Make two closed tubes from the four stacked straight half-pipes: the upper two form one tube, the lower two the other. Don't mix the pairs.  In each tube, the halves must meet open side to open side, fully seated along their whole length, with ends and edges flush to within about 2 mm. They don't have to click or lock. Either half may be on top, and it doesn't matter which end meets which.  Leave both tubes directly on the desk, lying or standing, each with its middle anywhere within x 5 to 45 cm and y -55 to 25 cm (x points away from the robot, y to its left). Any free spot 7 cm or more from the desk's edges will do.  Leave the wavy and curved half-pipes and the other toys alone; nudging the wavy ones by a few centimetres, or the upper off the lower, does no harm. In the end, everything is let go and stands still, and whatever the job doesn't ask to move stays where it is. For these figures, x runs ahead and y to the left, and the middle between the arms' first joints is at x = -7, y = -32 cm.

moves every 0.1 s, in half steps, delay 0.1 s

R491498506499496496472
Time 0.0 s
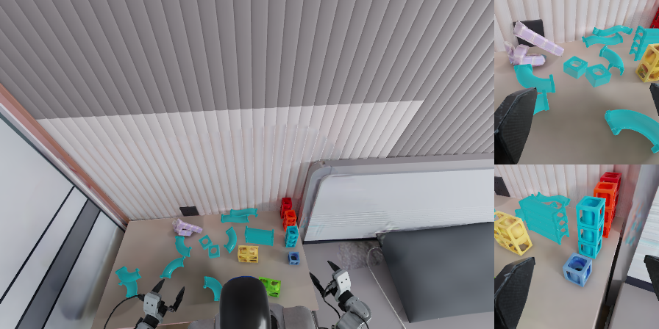C548 R564717312454527585589507546083e556723246 L428719298530524592595494470082e449728236

R481496515495490493472
R479496516496490491483
R477498516496490491500e526480493
R476498518494490491500e528478491
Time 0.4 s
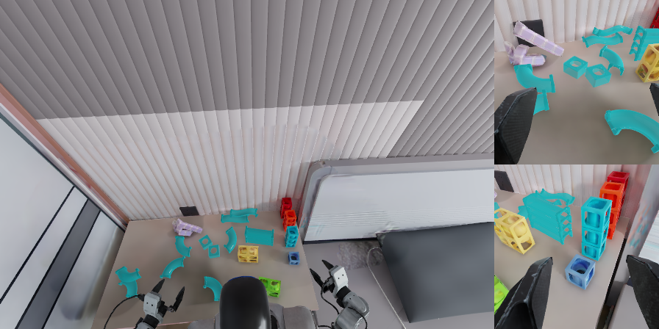C548 R562717314452531582587505549055e558722247 L428719298530524592595494470082e449728236

R468494520496484491500
R465494522495486493500
R468498520495486493500
R475498516495488493500
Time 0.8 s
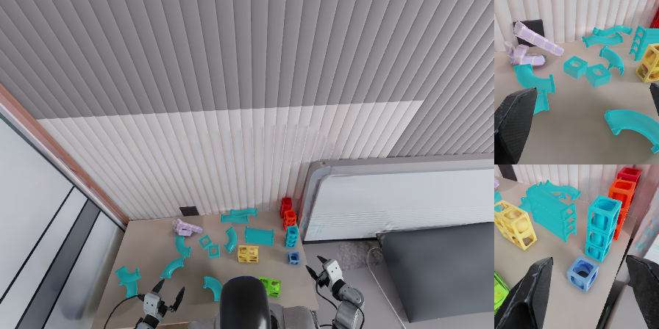C548 R558716317448536578584502555055e562720248 L428719298530524592595494470082e449728236

R475500516495490493500
R474500517495490493500e524484515
R472502519496488491500e525484519
R470502519495486493500
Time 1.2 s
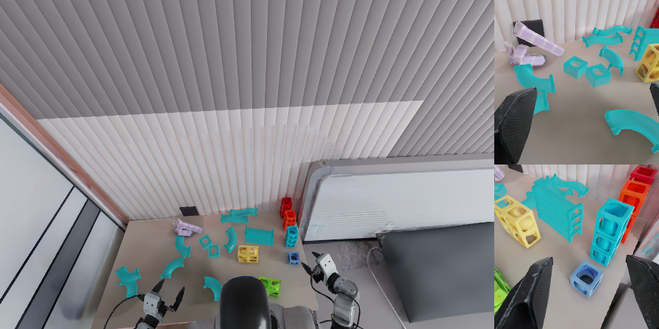C548 R553717320446541573580500560055e566718251 L428719298530524592595494470082e449728236

R472502519495488493500
R472502521495488493500
R479502514495492495500
R479504514495492495500
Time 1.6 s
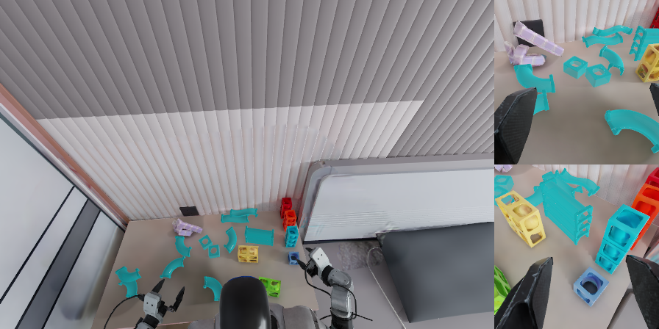C548 R549717324442546568575498566055e569716256 L428719298530524592595494470082e449728236

R479504516495492493500
R474504519495490493500
R474504519495490493500
R476506520495490493500
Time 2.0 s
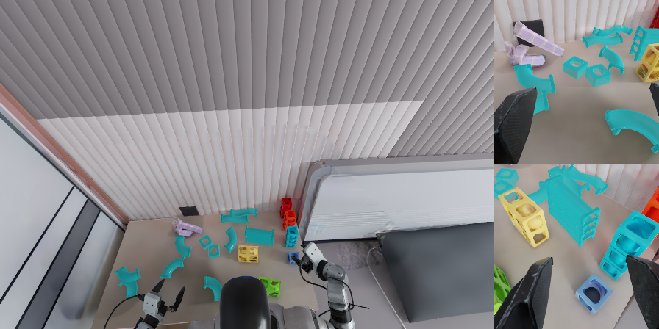C548 R544718327440550563571497570055e571715261 L428719298530524592595493470082e449728236

R478506520496492491500
R482506519495494493500e514482525
R482506519495494493500e511482527
R478506518495492495500
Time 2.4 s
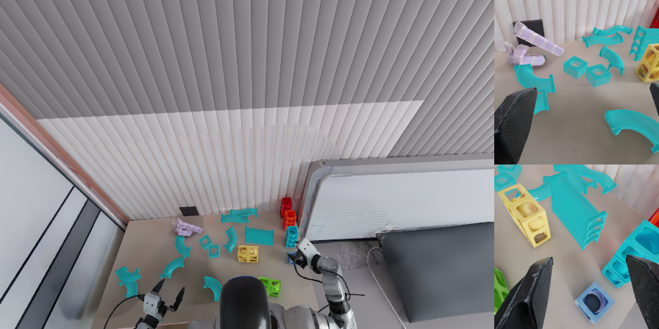C548 R540719330440554558568496574055e573713267 L428719298530524592595493470082e449728236

R475504522497490493500
R475508522495490493500
R477508522495490493500
R479508523496492491500
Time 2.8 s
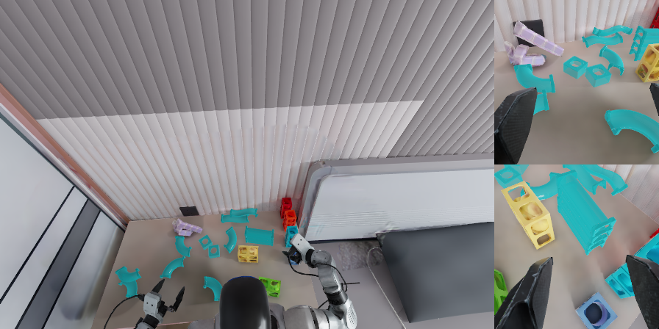C548 R535720333438558553562495578055e574710273 L428719298530524592595493470082e449728236

R482506519495494493500
R482508521497494493500
R483508523498494491500
R483508525498492489500
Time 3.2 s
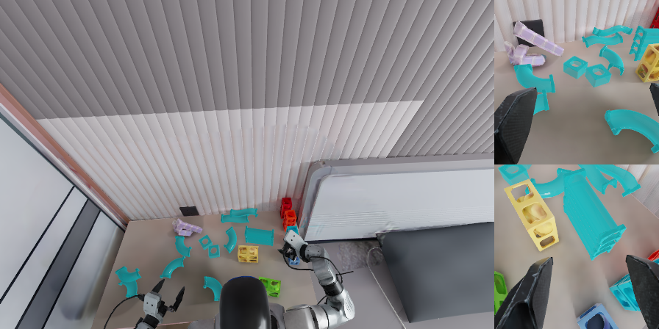C548 R531722336437562547557496582055e573709279 L428719298530524592595493470082e449728236

R481506527498492489500
R481506527498492491500
R481506527498492491500
R487504524500494492500
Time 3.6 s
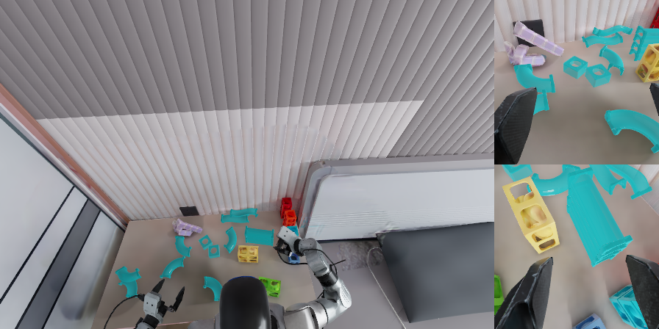C548 R526724339437567541551496586055e572707285 L428719298530524592595493470082e449728236

R486506522500494492500
R485504524500492492500
R481504527500490492500
R481506527498490491500
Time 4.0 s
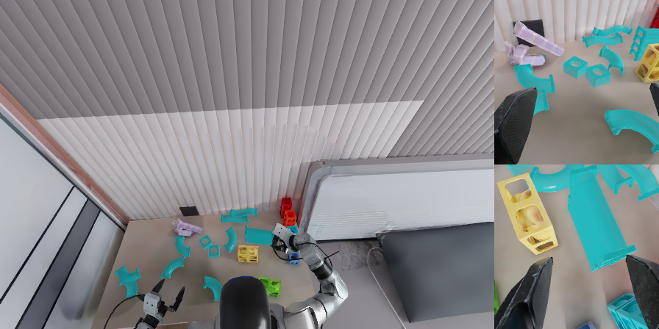C548 R523726342439571536547496588055e570705291 L428719298530524592595493470082e449728236

R481506527498490491500
R478504528500490492500
R486500522501494494500
R486500522501494494500
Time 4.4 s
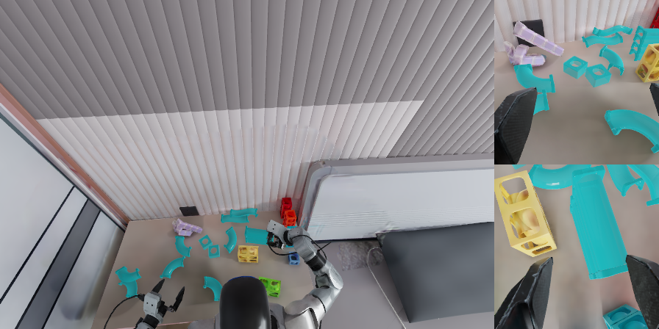C548 R519729345440575529540496591055e567702296 L428719298530524592595493470082e449728236

R483500523499492494500
R478502528500490492500
R481502527500490492500
R483504525500490492500
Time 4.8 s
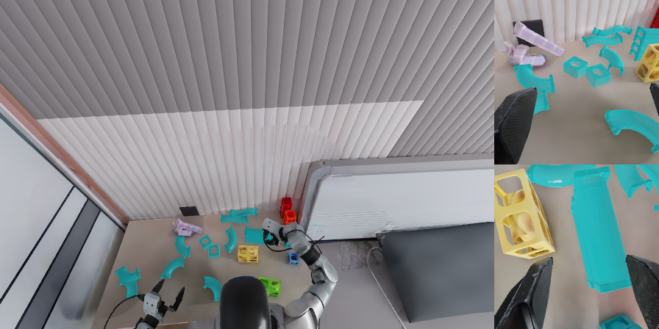C548 R516731348443578523535498594055e564701300 L428719298530524592595493470082e449728236

R483500523501490494500
R488494520503494496500
R490492519503494496500
R488492520503494496500
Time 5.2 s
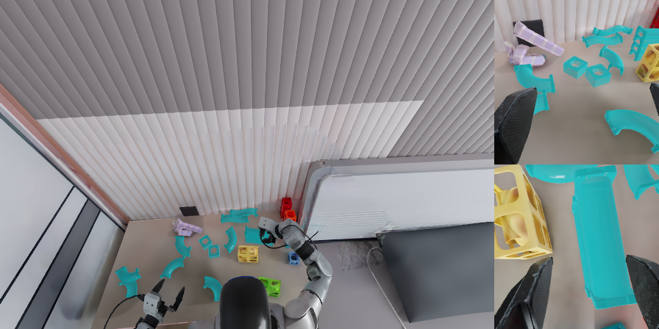C548 R514734350445581518530499595055e560700304 L428719298530524592595493470082e449728236

R486492522503492494500
R486492520503492496500
R490492519503492496500
R488492518503494496500
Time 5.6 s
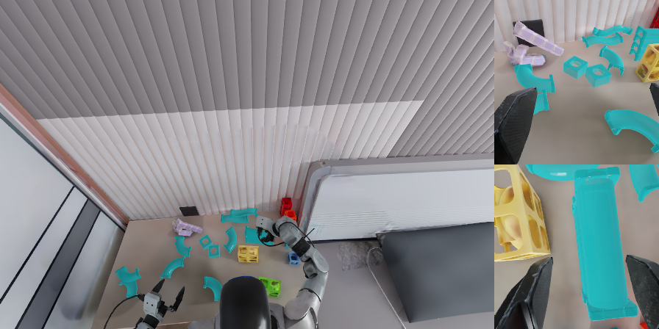C548 R512736351447584514525500597055e557699306 L428719298530524592595493470082e449728236

R488488518503494496500
R488488518505494497500
R490488519504494499500
R489488516504494499500
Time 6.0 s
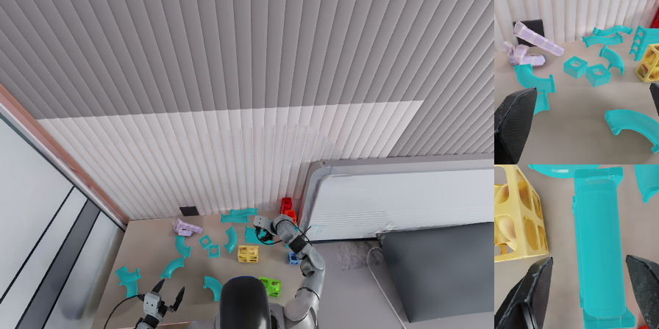C548 R511738352449585511522501598055e554698308 L428719298530524592595493470082e449728236

R491484517
R491486517504496499500
R488486518504494499500
R486486518503494496500
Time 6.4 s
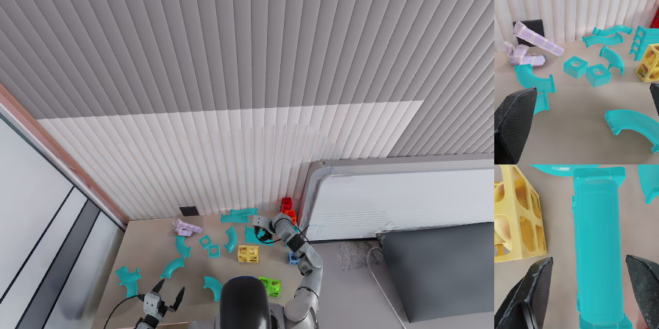C548 R510739353450586508520502598055e552698309 L428719298530524592595493470082e449728236

R489486516503494496500
R489488516503494496500
R491488517504494499500
R493484515506496499500
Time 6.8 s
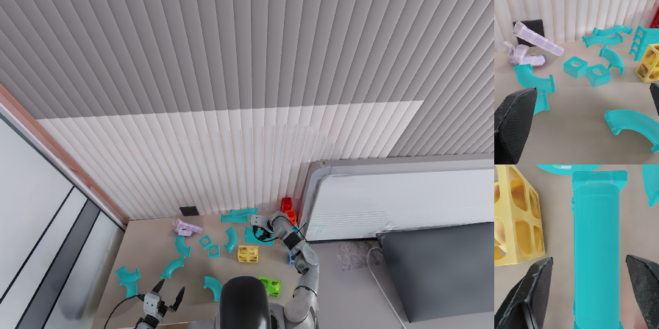C548 R509740354452588505516503599055e549697311 L428719298530524592595493470082e449728236

R493482513506498501500
R492480511506498501500
R491478513506498503500
R491478513506498501500
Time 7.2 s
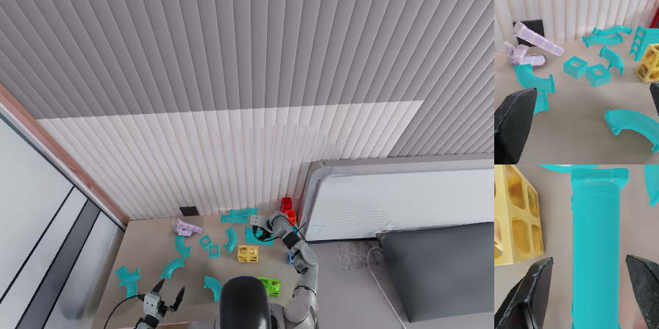C548 R509740354453588505515503599055e549697311 L428719298530524592595493470082e449728236

R494484509
R497490506
R500494502
R500496502
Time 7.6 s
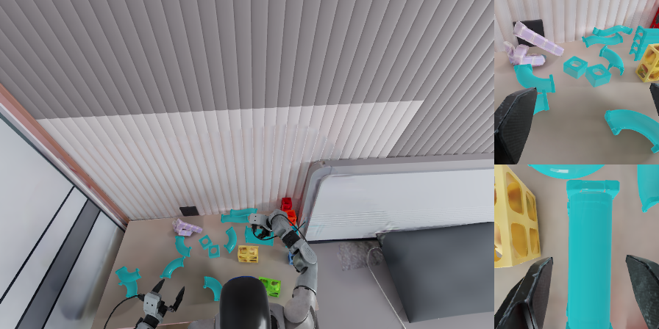C548 R508738355453588506514501599055e548696311 L428719298530524592595493470082e449728236

hold
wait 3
R498512502500502502500
R495522503
R494528501
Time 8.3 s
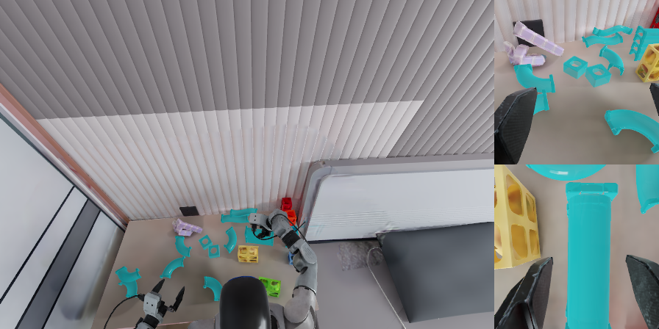C548 R508738356452587506515501599055e548696311 L428719298530524592595493470082e448728235

R496534501498500502500 Le496486477
R496536501 Le495482471
R498532500 L504496501
R502524498 L501494504
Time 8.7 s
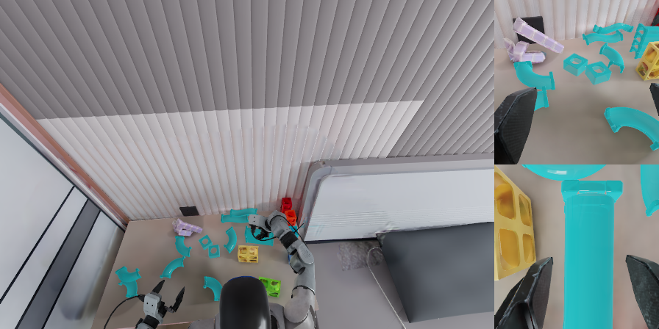C548 R506743356451587506515502599055e546698311 L428720298530525592595493471082e448726233

R502516498
R500510498 Le497488483
R501508496 Le497488483
R499506496
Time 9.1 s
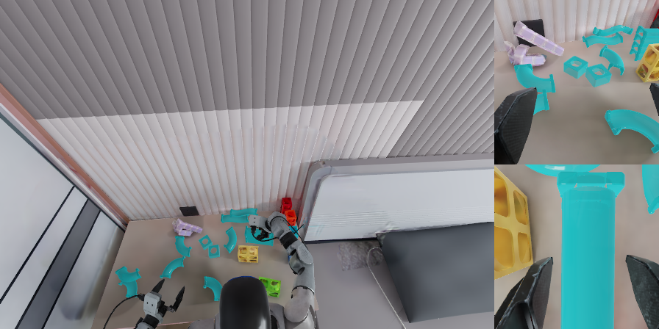C548 R507745357451587506515501599055e545699311 L428719298530524592595493470082e448726232

R499506496
R501506496
R498506498498500500460
R498504498498500500460
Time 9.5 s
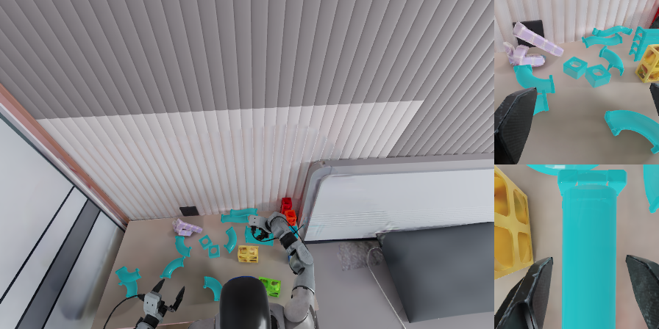C548 R507745356451587506515502599048e545699311 L428719299530524592595493470082e448725231

R500502498498500500460
R502502498500500500462
R502502500500502500462
R500502500500500500462
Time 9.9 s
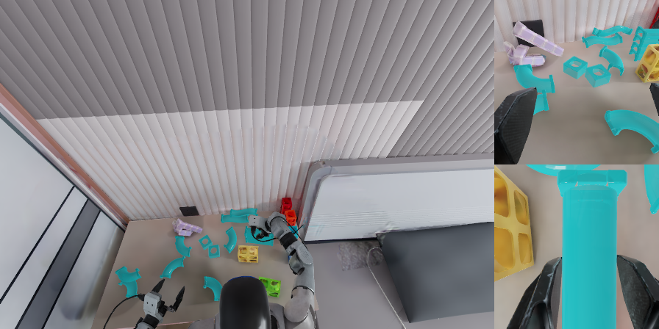C548 R506745356451587506515502599039e545699311 L428719298530524592595493470082e448725231

R502494500 L500500500500500500478
R500486498 L500500500500500500478
R500474500 L500500500500500500487
R500464502 L502500502
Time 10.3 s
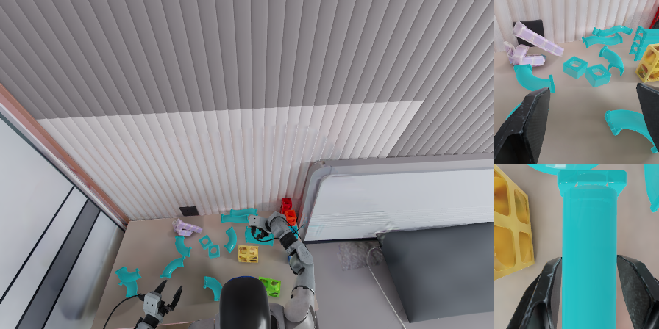C548 R507745356451587506516502599039e546699311 L428719298530524592595493470062e448725231

R498464502502500502490 L501500504e494488487
R496468501500500508490 L508498514500504498500e487488493
R490470498499500514490 L514496523503510494500
R490470500499500518490 L514494531503510493500
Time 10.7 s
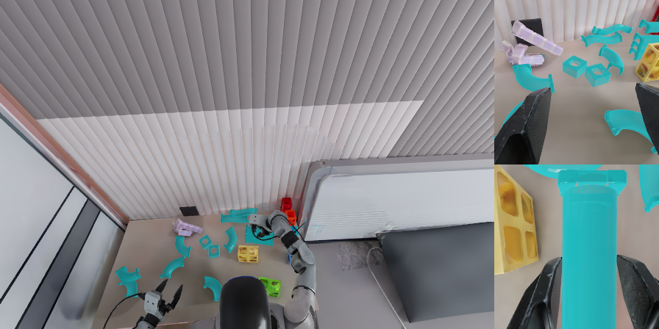C548 R507741356451587506516503599039e547697311 L429719300532524592595493469061e446724230

R490470498501500518490 L512498531502510492500
R492474498499500516490 L513500527500508492500
R494476497499500516490 L513498527502508492500
R493476497499500518490 L517498528502508492500
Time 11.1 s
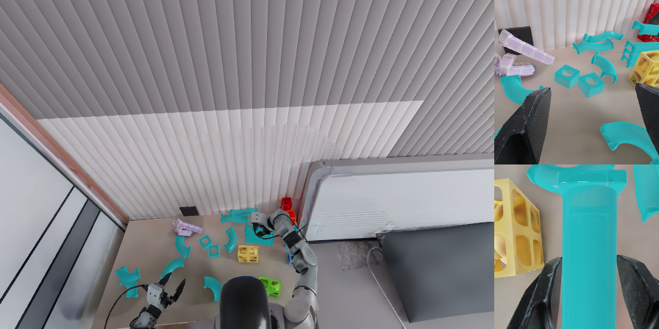C548 R506737356444582505516505599039e549697311 L431718305538522590593490463061e443724234

R493474497500500520490 L517498530502510492500
R491474496500500520490 L519498530500510492500
R491474494500500520490 L519498530502510492500
R491474496501500518490 L518498524502510492500
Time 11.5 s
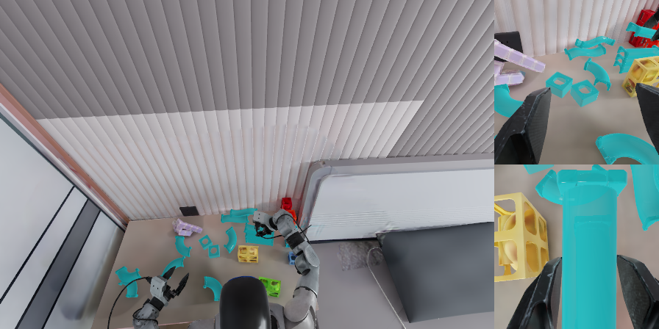C548 R506735355436577504517508598039e550698310 L434718310544519588590487458061e441725237

R491474494501500518490 L518498524502510492500
R491472492500500520490 L520496524502510492500
R493472493500500522490 L523496527502512492500
R491470492500500522490 L524498525502512492500
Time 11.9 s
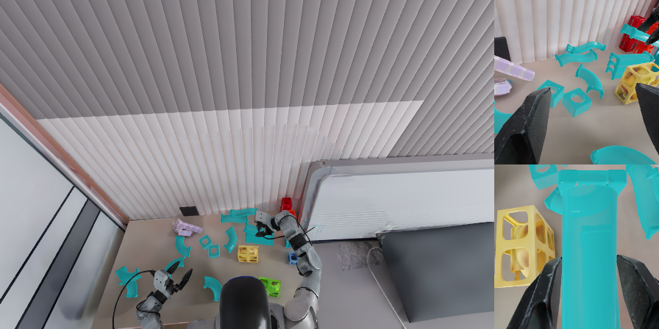C548 R505732353429571504516511598039e552699309 L437717314550516585586484452061e439726241

R491470492500500522490 L524498525502512492500
R493474495501500516490 L517498518501508494500
R493474495501500516490 L519496516501508494500
R494474491501500518490 L523496519502510492500
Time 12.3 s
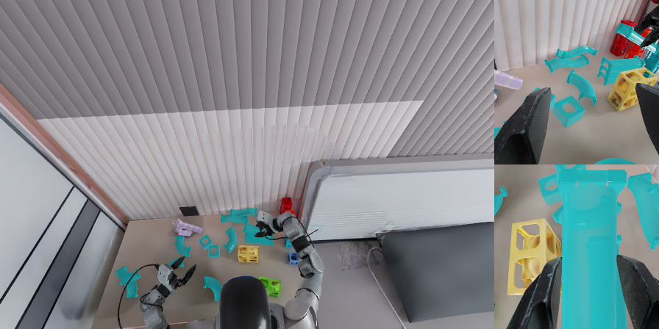C548 R504729352423563503516514598039e554701307 L440717318555514582583481448061e438726245

R494472489502500523490 L528494522502514490500
R494470489502500523490 L528496522502514490500
R494470491502500521490 L525496519502512492500
R494468491502500521490 L527496517503512493500
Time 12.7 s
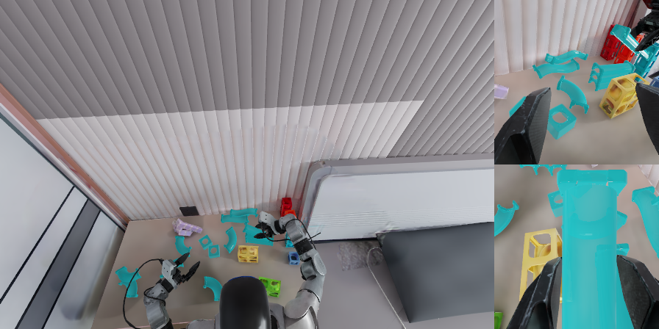C548 R503727350417555503515516598040e556703305 L444717321561510579578477442061e438727249

R494468489502500523490 L532494516503514493500
R494468487501502525490 L533494517504516491500
R492466486501502525490 L535492517504516491500
R494468489502500521490 L530494514503512493500
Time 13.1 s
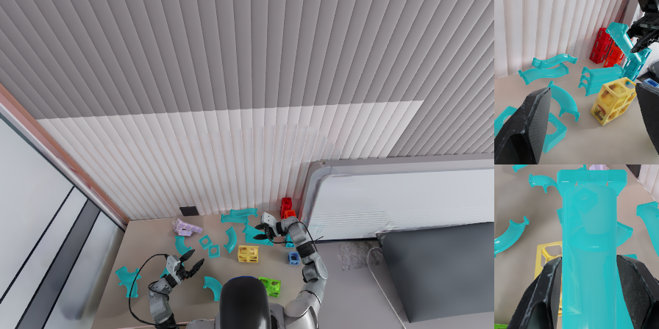C548 R502724347411545503513519597040e558705303 L449717324567507574573475436061e438728252

R494470489500500520490 L530492512503512493500
R494472487500500522490 L533492510506514491500
R493470484499500524490 L536492513506516489500
R491468484501500527490 L539492511506516489500
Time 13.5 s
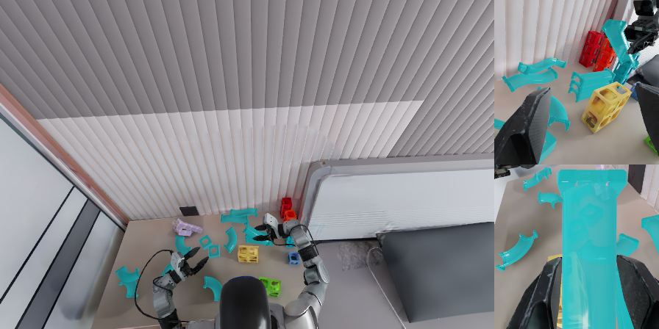C548 R502721345407536504512522597040e559707300 L454717326572503569567472431061e438728255

R494472489502500521490 L529492510505512493500
R494472487502500521490e509508485 L531492508505512493500
R493472484502500523490 L533492506505514493500
R492470480501500525490 L539490508506516491500
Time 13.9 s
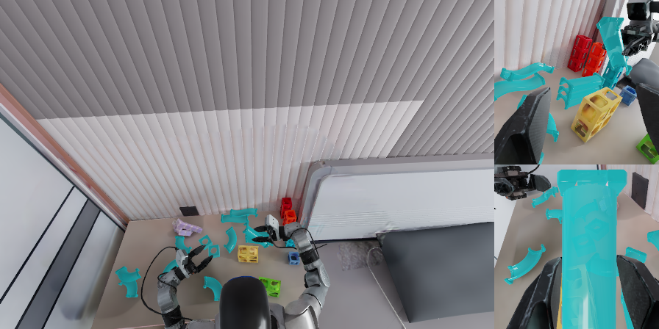C548 R501718343403525504510524597040e560710298 L459716327577498564561470427061e440729258

R491470482501502527490 L539492508506518491500
R494472487502500521490 L529492506503512493500
R496472489500500520490 L530492504503512494500
R494472487500500520490 L534492504505514493500
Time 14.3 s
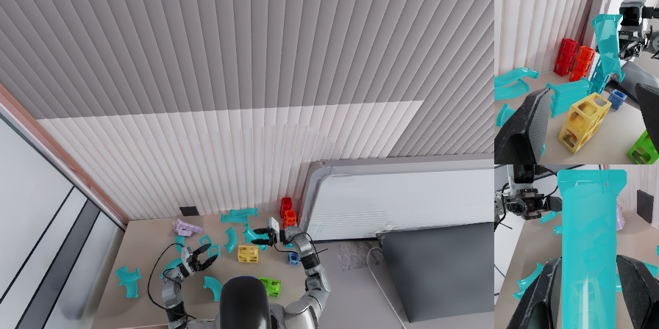C548 R500715340401514505508526596040e560713295 L464716328581494558554468422061e441730260

R493474482499500526490 L542490506506518491500
R494472480501502527490 L540492504506518491500
R496476487503502519490 L528492503505512495500
R496476489503500519490 L530492502505512493500
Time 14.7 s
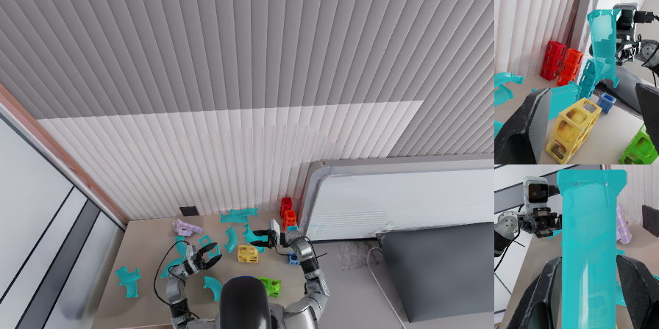C548 R499713338400502505506529596040e559716292 L469716329585489552546466418061e443731263

R494476487502500523490 L534490502507514493500
R493476482499500526490 L540490502508518491500
R495474483499500526490 L538490501506518491500
R492474486501500525490 L539490499506516491500
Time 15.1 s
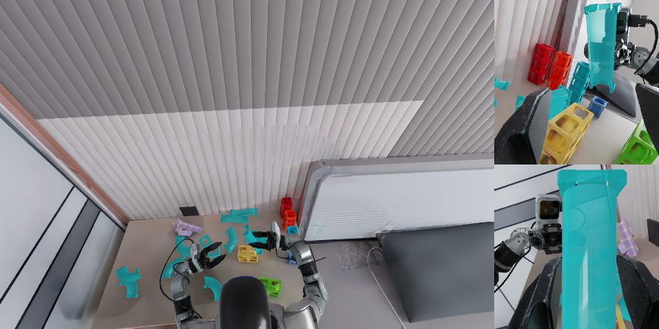C548 R498710336401490506503530595040e558719290 L474716329588484545538465414061e444731265

R494478487499502524490 L537490499506516491500e502498513
R494480489500502522490 L535490499507516493500e500498512
R494480489500500520490 L531486500508514491500
R494480489501500518490 L529486499508512491500
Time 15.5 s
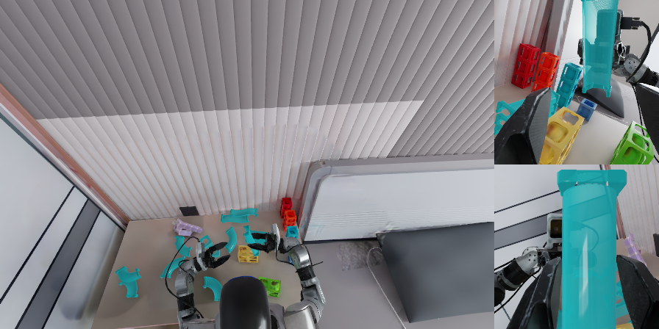C548 R496708334403478507500532595040e556722287 L478716329590480539530465411061e445731266

R498484489501500515490 L523486498505512493500
R498486491501500515490 L523486498505512495500
R497486493501500515490 L523486498505512493500
R495488493499500516490 L523486498507512493500
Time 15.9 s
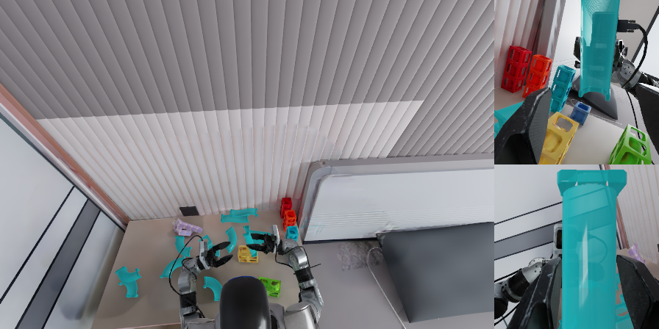C548 R495706333405471508498531595040e554723286 L481716329591476534525464410061e446731268

R497490493499500514490 L521486498507510493500e496496511
R497490493500500512490 L521486498507510495500e494494511
R498490491500500512490 L519486497505510495500
R498492491500498512490 L520486500505508495500
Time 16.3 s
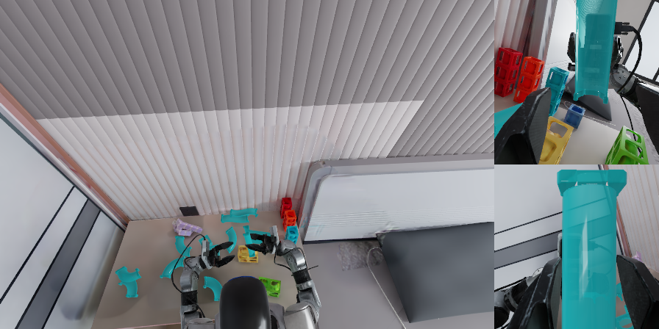C548 R495705333407465509497532595040e552725285 L484716328592473530519465408061e446731268

R497492493500498512490 L518486499507508495500
R497492493500498512490 L518484499507510493500
R497492493498500510490 L515486499507508495500
R498492491498500510490 L516488499505508495500
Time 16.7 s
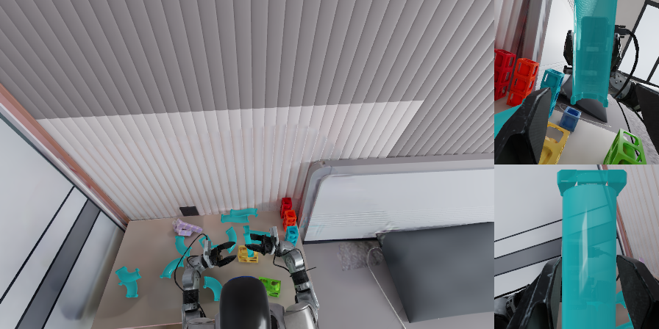C548 R494704332409461509495532595040e551725284 L485715328592471527516465408061e446731269

R496492491500498512490 L517486497507508495500e496494511
R494490491501498515490 L519486497507510495500e493494513
R493492493500498512490 L518484499507510495500
R495494493500498510490 L518484499505508495500
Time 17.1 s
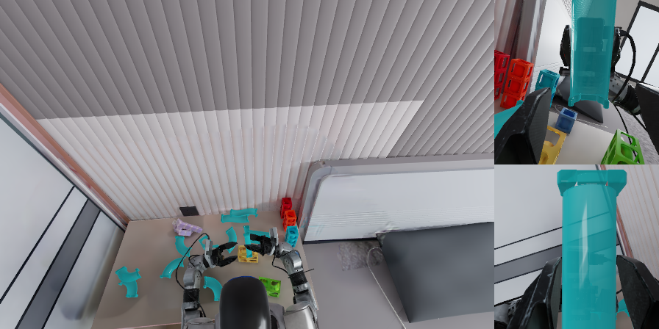C548 R494703332411456510494532595040e549726284 L487715328592469524512465407061e446731270

R497496493498498508490 L512486500505506497500
R499496494 L510486500505504497500
R500496492 L508486500507504497500
R498496491 L508484500507504497500
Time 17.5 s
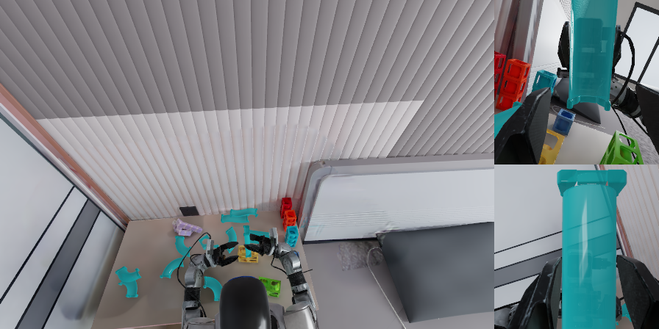C548 R493703332412453510494532594040e548727283 L488715328592468522511465407061e446731271

R497496493 L508486500507504497500
R499496496 L506490499
L504494499
L502496500
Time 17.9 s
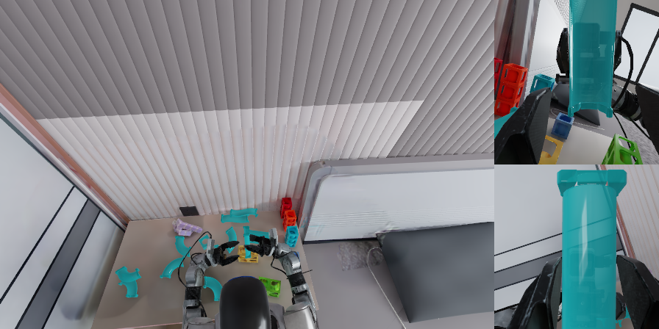C548 R493703331413452509492532594040e548727283 L489714328592467520509467406061e446730272

hold
hold
hold
hold
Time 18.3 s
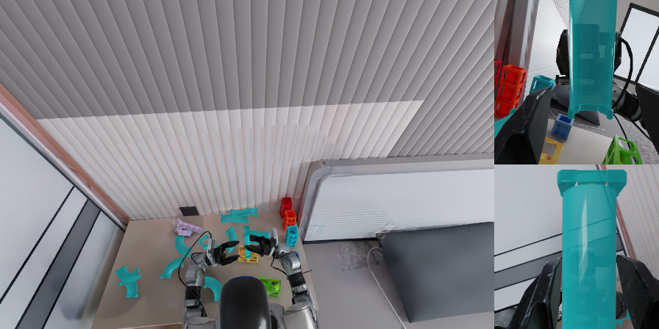C548 R493703331413452509492532594040e548727283 L489714328592467520508467406061e447731272

L512498500
L524496503
L530496504500500498500
L532498504
L532500504
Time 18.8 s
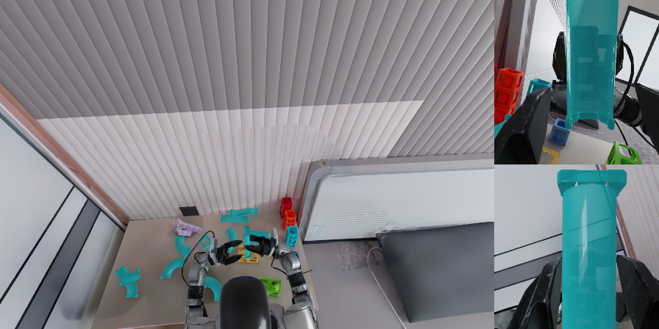C548 R493703331413452509492532594040e548727283 L493713328592465519507467406061e448731273

L522500504
L516500503
L514502503
L510502500
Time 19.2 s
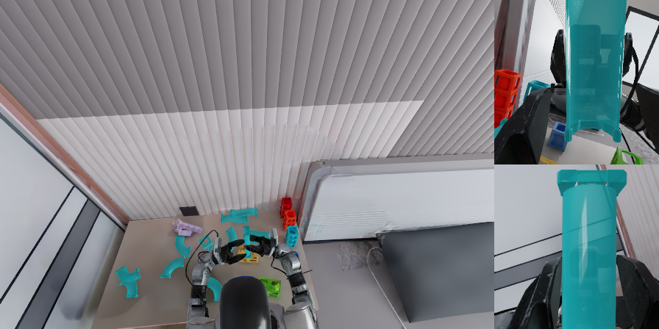C548 R493703331413452509492532594040e548727283 L496712329592465519507467406061e450731273

L506502499
hold
hold
hold
